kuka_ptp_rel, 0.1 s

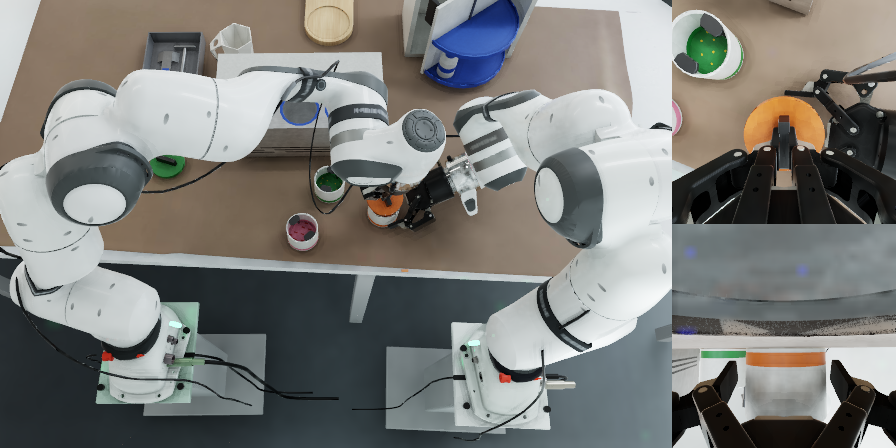R joints 19 6 -6 -152 75 109 22, 284 -117 19, -30 86 -41, -94 -33 0, 87. L joints -17 20 -56 -111 31 118 -108, 287 -117 98, 15 7 -99, 40 -91 -1, 10. Camera -187 -27 1094, 37 1 -93, 6 -100 1

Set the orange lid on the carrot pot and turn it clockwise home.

R: PTP_REL {A1 0.02, A2 -0.07, A3 -0.02, A4 -0.14, A5 0.20, A6 0.08, A7 -0.04}
R: GRIP(45.3)
L: GRIP(0.0)
